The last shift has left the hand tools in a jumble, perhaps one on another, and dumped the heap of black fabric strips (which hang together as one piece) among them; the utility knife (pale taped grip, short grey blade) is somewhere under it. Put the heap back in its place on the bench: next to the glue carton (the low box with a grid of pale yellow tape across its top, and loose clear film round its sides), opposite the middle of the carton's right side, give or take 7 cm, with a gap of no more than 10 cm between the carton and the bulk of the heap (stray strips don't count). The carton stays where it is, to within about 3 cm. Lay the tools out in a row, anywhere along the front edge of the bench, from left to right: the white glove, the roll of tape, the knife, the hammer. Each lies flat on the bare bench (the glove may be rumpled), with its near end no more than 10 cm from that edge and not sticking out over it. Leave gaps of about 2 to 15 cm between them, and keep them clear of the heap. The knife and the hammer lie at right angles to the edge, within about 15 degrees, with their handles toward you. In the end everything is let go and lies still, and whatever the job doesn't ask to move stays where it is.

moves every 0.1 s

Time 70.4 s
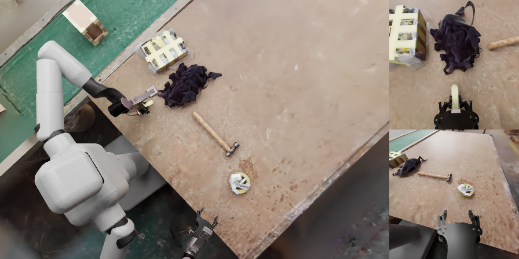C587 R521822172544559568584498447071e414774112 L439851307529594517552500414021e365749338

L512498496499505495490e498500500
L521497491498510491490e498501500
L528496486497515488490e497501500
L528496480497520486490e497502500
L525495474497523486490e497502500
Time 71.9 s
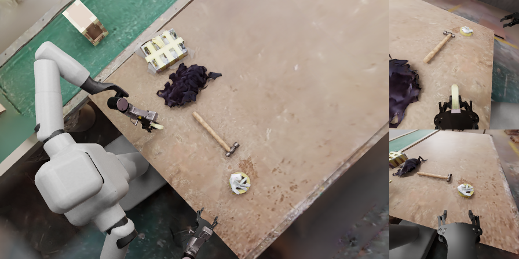C587 R521822172544559568584498447071e414774112 L452847278555576466467483407021e362751338

hold
hold
L501500499500501499490e501501500
L507499494500505497490e507502500
L514497486500511495490e516503501
L520495477500517493490e525504501
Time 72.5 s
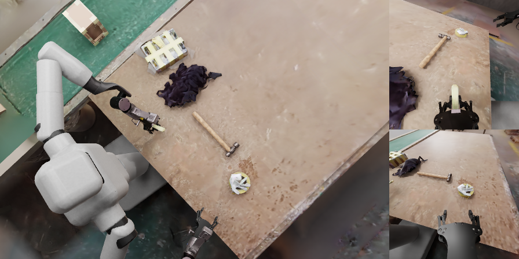C587 R521822172544559568584498447071e414774112 L456846275555574460456485411021e367751338

L523494470500522491490e532505500
L523494463501526490490e538506498
L521495458502530490490e543507495
L516496453503534490490e547508491
L511498451504537491490e549509487
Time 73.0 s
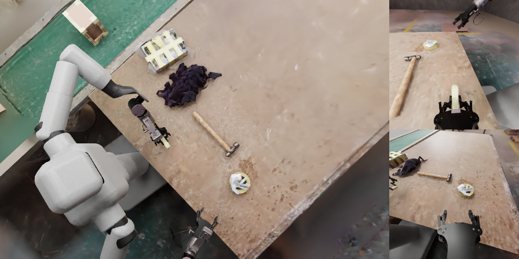C587 R521822172544559568584498447071e414774112 L465843257542567439419496441021e384754337

L506501451505539492490e551510483
L502504455507540493490e551510478
L498507461509540494490e549510474
L498509468511538494490e547510470
L499510475512536495490e543509468
